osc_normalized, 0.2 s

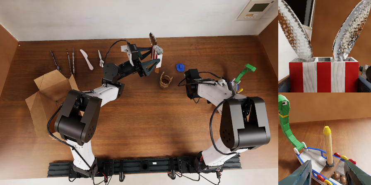R 317 -393 134, 7 -97 -22, -100 -5 -7, 39. L 427 -45 286, 30 -91 28, -95 -25 19, 66. Camera 67 31 793, 36 -2 -93, -3 -100 0

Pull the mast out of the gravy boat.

[0.004, -0.024, -0.031, -0.003, -0.010, 0.001, 0.15, 0.000, 0.000, 0.000, 0.000, 0.000, 0.000, -0.28]
